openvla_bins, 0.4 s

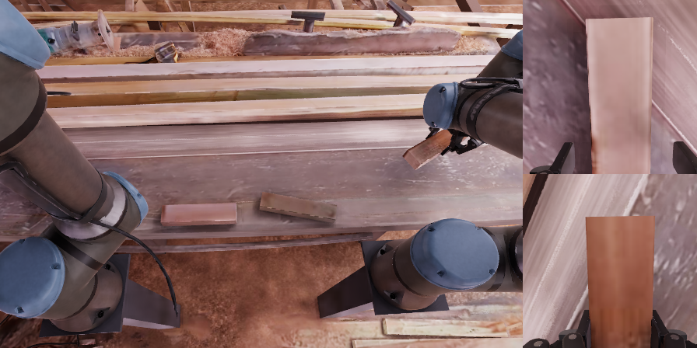R 453 -78 825, -3 46 89, 51 77 -38, 49. L -574 -14 793, -3 46 89, 61 -70 38, 83. Camera 757, 3 -46 -89

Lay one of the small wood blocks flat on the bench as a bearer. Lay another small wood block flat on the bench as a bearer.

128 128 128 128 128 128 26 128 130 133 128 128 128 241
